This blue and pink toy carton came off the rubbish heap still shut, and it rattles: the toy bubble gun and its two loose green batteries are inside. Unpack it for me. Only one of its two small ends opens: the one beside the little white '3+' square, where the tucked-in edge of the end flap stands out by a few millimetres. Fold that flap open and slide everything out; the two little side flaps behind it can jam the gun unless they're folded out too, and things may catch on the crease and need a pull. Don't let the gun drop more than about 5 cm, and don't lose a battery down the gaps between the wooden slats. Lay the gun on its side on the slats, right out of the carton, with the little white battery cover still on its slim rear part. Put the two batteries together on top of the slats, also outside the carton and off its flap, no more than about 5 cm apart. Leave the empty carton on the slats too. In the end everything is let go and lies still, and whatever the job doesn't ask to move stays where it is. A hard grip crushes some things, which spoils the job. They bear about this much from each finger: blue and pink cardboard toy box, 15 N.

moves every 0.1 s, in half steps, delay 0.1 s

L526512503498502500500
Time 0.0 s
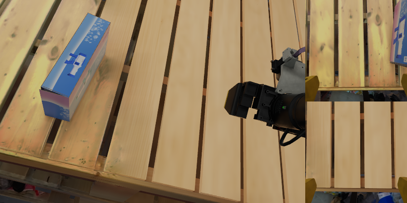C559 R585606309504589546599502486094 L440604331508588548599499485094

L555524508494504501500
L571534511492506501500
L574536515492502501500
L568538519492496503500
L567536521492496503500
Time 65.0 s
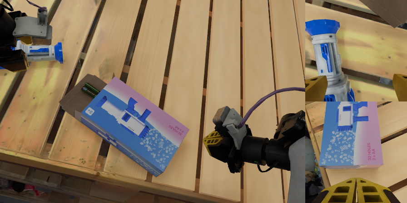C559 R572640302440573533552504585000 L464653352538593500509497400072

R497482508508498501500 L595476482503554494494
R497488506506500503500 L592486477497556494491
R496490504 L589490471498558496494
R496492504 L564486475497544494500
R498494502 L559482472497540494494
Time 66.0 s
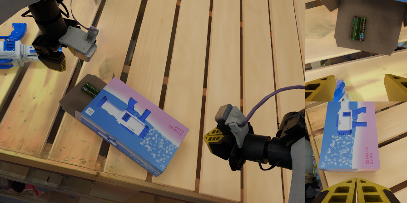C559 R572638303439571535552502586000 L487652351532594486465498406054

L538484476495524492500
L538484476495524492500
L538484476495524492500
L536484476495522492500
L534484476495522492500
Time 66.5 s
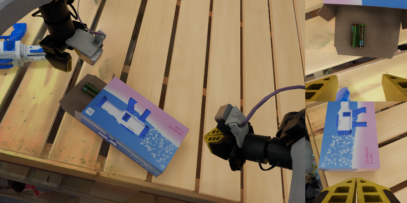C559 R572637303439571536552502586000 L491652350530594483456498410050

L530484475493520493500
L524484475493516493500
L520484476493512493500
L518484476495510490500
L518484478495510490500
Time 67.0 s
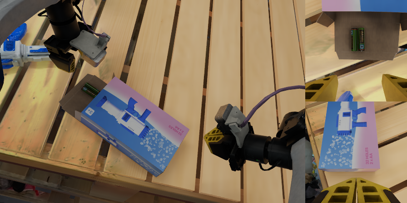C559 R572637303439571536552501586000 L493652350528594482452497412050

L518484478495510490500
L518484480495508490500
L517486486497506490500
L511486493499502492500
L506488497
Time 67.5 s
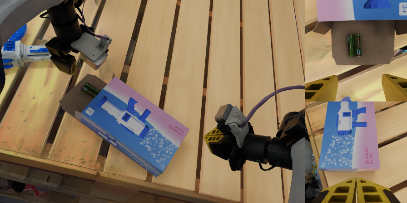C559 R572637303439571536552501586000 L494652347530593478448496415050

L502490500
L500492502
L498492502
L498492502
L498494502
L498494502
L498494502
L498494502
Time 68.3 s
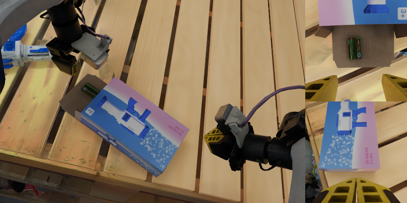C559 R572637303439571536552501586000 L495651347531592478448497415050

hold
hold
hold
hold
L510530499503498510500
L520556496508494517500
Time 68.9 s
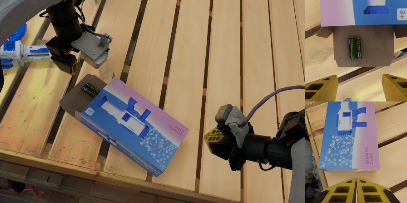C559 R572637303439571536552501586000 L495651347532593479448498415050

L525578493510492523500
L528586495515490525500
L521578508516490520500
L512568515516490514500
L506544519513490509500
